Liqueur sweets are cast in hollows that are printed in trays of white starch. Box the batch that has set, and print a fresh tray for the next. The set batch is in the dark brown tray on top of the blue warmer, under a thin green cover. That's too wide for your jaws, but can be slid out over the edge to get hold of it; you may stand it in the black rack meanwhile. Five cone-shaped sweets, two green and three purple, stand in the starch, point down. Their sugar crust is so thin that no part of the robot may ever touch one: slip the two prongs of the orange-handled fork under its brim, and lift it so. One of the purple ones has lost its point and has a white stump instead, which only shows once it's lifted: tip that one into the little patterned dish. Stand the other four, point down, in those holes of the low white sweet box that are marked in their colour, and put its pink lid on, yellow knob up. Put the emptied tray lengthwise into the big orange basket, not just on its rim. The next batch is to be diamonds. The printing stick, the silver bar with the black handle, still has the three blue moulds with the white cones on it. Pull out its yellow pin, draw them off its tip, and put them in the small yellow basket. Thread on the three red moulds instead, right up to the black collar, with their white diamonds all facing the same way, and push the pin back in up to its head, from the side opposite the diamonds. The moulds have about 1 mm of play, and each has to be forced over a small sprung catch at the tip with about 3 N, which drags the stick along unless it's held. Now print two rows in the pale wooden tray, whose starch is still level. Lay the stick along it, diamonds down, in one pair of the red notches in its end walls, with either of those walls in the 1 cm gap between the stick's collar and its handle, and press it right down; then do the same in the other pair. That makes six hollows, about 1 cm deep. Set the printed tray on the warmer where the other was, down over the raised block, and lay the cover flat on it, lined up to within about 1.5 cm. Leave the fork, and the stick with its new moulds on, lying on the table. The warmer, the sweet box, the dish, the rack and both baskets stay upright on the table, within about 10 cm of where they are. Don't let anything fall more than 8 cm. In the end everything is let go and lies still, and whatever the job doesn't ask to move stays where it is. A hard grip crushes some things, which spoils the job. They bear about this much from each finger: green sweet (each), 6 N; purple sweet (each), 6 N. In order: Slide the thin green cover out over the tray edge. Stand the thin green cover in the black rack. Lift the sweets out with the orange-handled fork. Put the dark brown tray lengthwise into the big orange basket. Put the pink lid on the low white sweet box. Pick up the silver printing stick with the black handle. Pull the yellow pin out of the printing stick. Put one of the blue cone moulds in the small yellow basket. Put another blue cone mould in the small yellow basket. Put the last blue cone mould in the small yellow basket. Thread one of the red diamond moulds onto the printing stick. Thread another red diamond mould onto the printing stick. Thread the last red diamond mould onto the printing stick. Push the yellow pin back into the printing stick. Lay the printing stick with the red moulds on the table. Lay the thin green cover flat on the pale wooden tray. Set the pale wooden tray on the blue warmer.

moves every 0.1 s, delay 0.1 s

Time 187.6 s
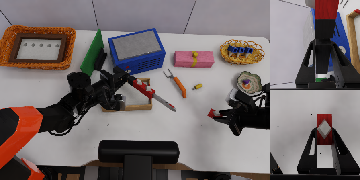C565 R568661300443577528559514580020 L496650333574527561500591459022

R472472490497503499490 L501497500
R472472490497502499490 L500498500
R472472490497502499490
R472472490497503499490
R472473490497503499490
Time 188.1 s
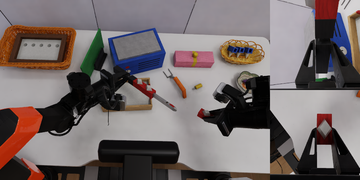C565 R555649296448581525566520572020 L496649333574526561501592460022

R473474490496502500490
R475477491496501500490
R479481493496501499490
R482485494497501499490
R488491496
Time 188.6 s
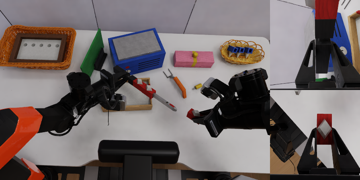C565 R544638292450584522571524566020 L496649333574526562501592460022

R490493497498500500490
R492493497
R492493497498500500490
R493494497
R494495498498501500490
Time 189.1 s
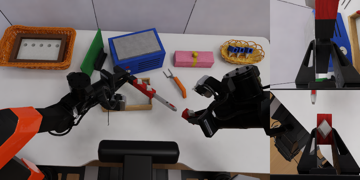C565 R539634291451584521572526565020 L496649333574526562501592460022

R494495498
R494495498498501500490
R495496498
R497498498
hold
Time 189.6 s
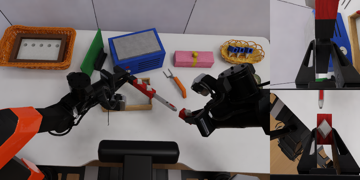C565 R537632290451585520573528563020 L496649333574526562501592460022

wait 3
L501501502
L502502503
L504501501
L505500498
L505499497
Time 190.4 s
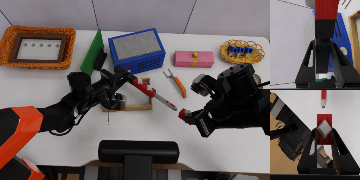C565 R537632290451585519573528563020 L497649333574526562501592460022

L504499497
L502499499
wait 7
L501500500
L502500499
L504499497
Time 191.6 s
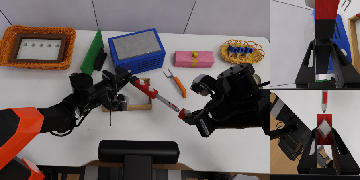C565 R537632290451585519573528563020 L498649332574526562501592460022

L505498496
L504498497
L504497497
L504497496
L504497496
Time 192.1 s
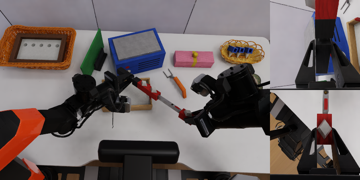C565 R537632290451585519573527563020 L500648330574527562501591460022

L502498498
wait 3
R497501503
R493503506
R491504508500501500490
R489504510
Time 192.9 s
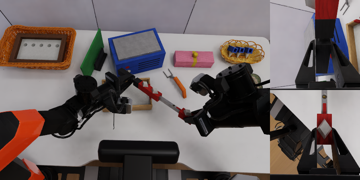C565 R536633291452585520574527562020 L500648330574527562501591459022

R489505510
R487506512
R485507513
R485507514
R486507514
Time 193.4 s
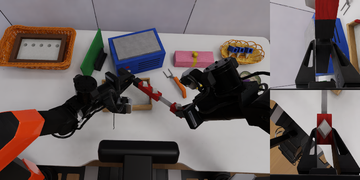C565 R531634296451585520574527562020 L500648330574527562501592460022

R486507513
R486507513
R486507513
R488507511
R490506509
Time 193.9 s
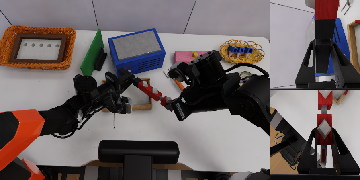C565 R525637301451585520574527562020 L501647330574526562501592460022

R494504505
R497502503
R499501501500501500515
R499501501500501500515
R499500501500500500512
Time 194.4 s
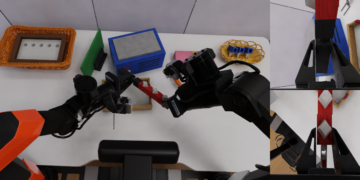C565 R523638303451585520574528561026 L501647330574526562501592460022

hold
hold
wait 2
R504490502
R507479503
R511475506502498499500
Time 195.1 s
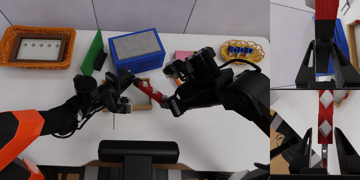C565 R524634303452585519574528562033 L501647330574526562501592460022

R515477507504495497500
R519491505505492493500
R521501504507489490500
R520512508506487489500
R518516514505486489500
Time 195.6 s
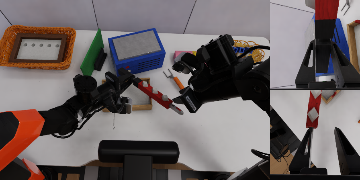C565 R532630305458588521565513575033 L501647330574526562501592460022

R517521519504487489500
R516524521504487489500
R517524521504486489500
R517524521503486489500
R518524520502486490500
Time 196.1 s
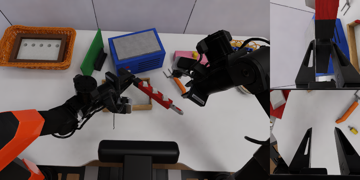C565 R540639314470593519542495591033 L501647330574526562501592460022

R519525519501485490500
R521525518500485490500
R521525517500485490500
R522525515499485491500
R522524514498485491500
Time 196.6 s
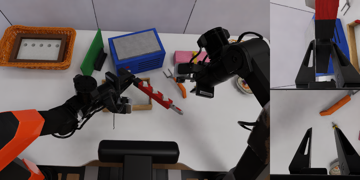C565 R550650322482597515511487599033 L501647330574526562501592460022

R524524513498484491500
R524525512498484492500
R524526512497485493500
R523526512496484493500
R518526515496486494500
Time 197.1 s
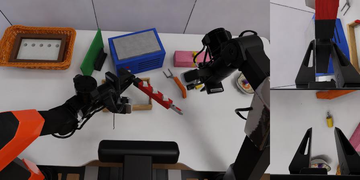C565 R561661328492599509478490597033 L501647330574526562501592460022

R512524516496490496500
R508521516497492497500
R507517513498493497500
R504510508498497498500
R503508507499498499500
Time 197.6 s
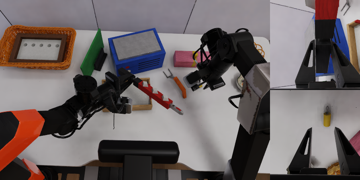C565 R566670334498600503461497592033 L501647330574526562501592460022

R504508506499497499500
R504509505499497499500
R503508506499497499500
R503507506499497499500
R504507505
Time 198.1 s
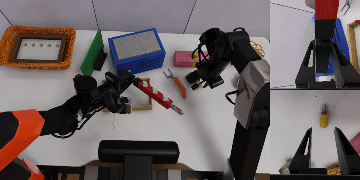C565 R567674337499600501455498589033 L501647330574526562501592460022

R504507504499498499500
R503504503
R502502502
hold
hold
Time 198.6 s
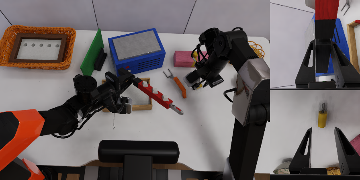C565 R568676338500600501453499588033 L501647330574526562501592460022

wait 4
R501508500
R502514501500501500500
R503515500500502500500
R503512500
R502509500
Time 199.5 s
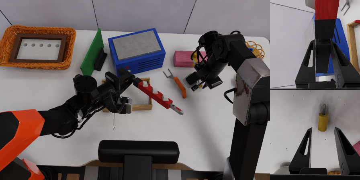C565 R569681339500600500454500589033 L501647330574526562501592460022

R500506500
R500506500
R500507500
R499507500
R499507499
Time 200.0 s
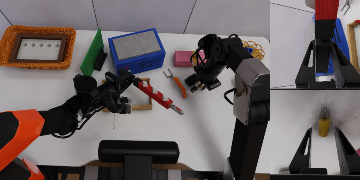C565 R570684339500600500454500589033 L501647330574526562501592460022

R499504499
hold
R499501499500501500466
R499501499500501500466
R499500500500500500481
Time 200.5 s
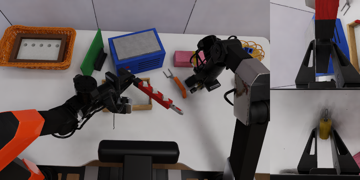C565 R570685338500600501455499589017 L501647330574526562501592460022

R499500500500500500486
R500501500500500500486
R500501500500500500486
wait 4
R499490499500501501490
R498480498500502502490
R495476492499506506490
R490476487500509510490
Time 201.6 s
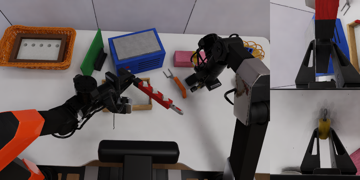C565 R569682338498600500458499591014 L501647330574526562501592460022

R489477483501511512490
R488478482501513513490
R488479482501513514490
R488479481502512514490
R489479480502513513490
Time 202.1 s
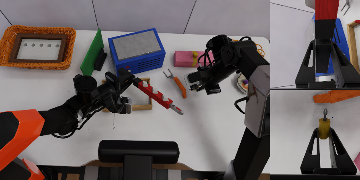C565 R562674330475597502479493597014 L501647330574526562501592460022

R488479479501513513490
R488479480501512513490
R488479480502512513490
R488479480502513514490
R487479479502512514490
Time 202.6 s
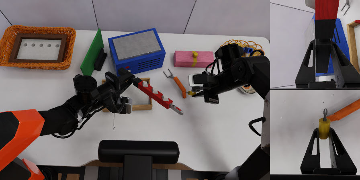C565 R554667322454588511505491599014 L501647330574526562501592460022

R487480479502512513490
R487481479502512513490
R487483479502512513490
R486485479502511513490
R486486478503511514490
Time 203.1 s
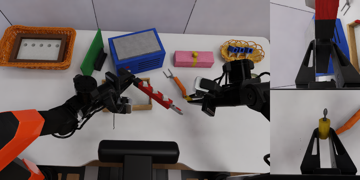C565 R548660314439575524532495595014 L501647330574526562501592460022

R487487478503512514490
R487488477503511513490
R487488477503511513490
R487488478503511513490
R486488478503511514490
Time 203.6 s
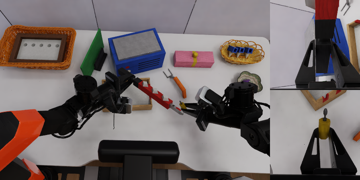C565 R541656305430559541553505584014 L501647330574526562501592460022

R486487478503511514490
R487488477503511514490
R487488477503510514490
R487489478502509512490
R491492483502505508490
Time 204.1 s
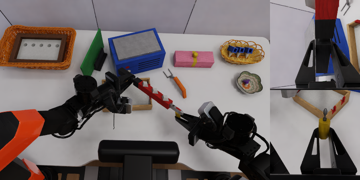C565 R534651297430541559570519569014 L501647330574526562501592460022

R491493487502503507490
R492494492501505507490
R490494492500503506490
R493496494500502504490
R493495501
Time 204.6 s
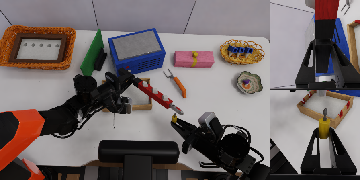C565 R530648293432532566573526563014 L501647330574526562501592460022

R492494507500501501490
R495494506
R498497502
hold
hold
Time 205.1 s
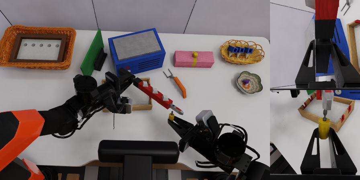C565 R528647294432531567574527562014 L501647330574526562501592460022

hold
hold
hold
hold
R500498501
R500496501
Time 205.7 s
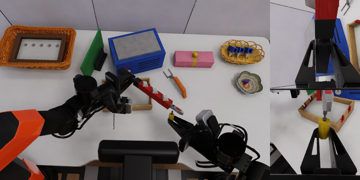C565 R528647294432531567574527562014 L501647330574526562501592460022

R500494501
R500494501
R500496501
R500498501
R500498501
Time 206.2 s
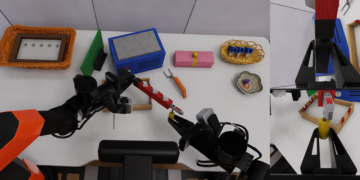C565 R528645294432531567574527562014 L501647330574526562501592460022

R500497501
R500496502
R500496502
R500496502
R500496502
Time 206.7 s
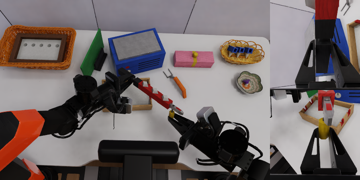C565 R528643295432531567574527562014 L501647330574526562501592460022

R500496502
R500497501
hold
hold
R500496502501499499490
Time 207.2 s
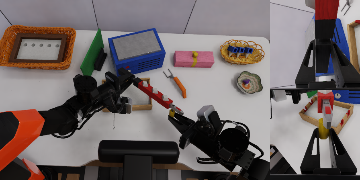C565 R528643296432531567574527562014 L501647330574526562501592460022

R500493503
R500491504
R500490504500500499490
R500494503
R500497501
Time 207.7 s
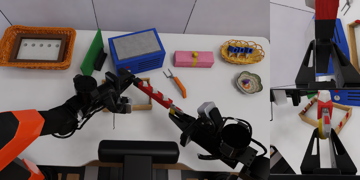C565 R528640297433533566574526562014 L501647330574526562501591460022

hold
R500498501
R500498501
hold
R500498501
hold
R500499501501500501522
R500499500501500501522
R500500500500500500517
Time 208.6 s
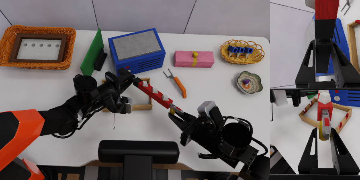C565 R528639297432532566574526563026 L501647330574526562501592460022

R500504499
R500503499
R500502499
hold
R505499495 L500500500491497492490
R510496490 L500500500483494484490
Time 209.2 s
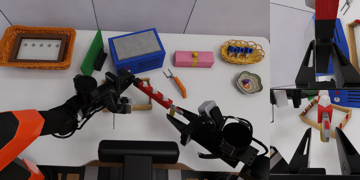C565 R528639297432532566574526563035 L501648330574527562503590457022

R499492503502501502500 L500499500475491478490
R486489519504501504500 L500500500469489473490
R477494528503501503500 L499500500473490476490
R476498531502502501500 L500499501478492480490
R475499532502502501500 L500500500479492482490
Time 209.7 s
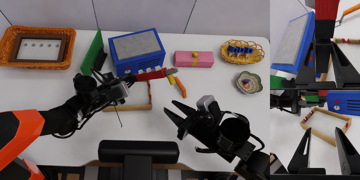C565 R524635302432527568573526563035 L501647330575526561543551426022

R475498532502502502500 L499501500478492482490
R475498533502502502500 L499501500478492482490
R475498532502501502500 L499499501479492481490
R475498532502501502500 L499498501479492481490
R475499532502502501500 L499499501479491481490
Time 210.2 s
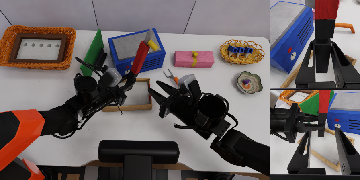C565 R513632317433520571574526562035 L501648329575526561563498423022

R475498532503502501500 L499499501479491482490
R475498532503501502500 L499499501479492482490
R478499530502501502500 L500499500482493484490
R481501525502501501500 L500497501486494487490
R484500520502501501500 L500497501488495489490
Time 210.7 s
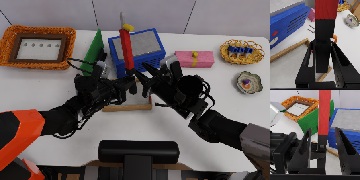C565 R503630331434514574574525562035 L501648329575527561565451442022

R489500514 L500497501493497493490
R492500511501501501500 L500497501495497494490
R493499510 L499497501494497494490
R493499510 L499498501495497495490
R494499509501501501500 L499498501496498495490
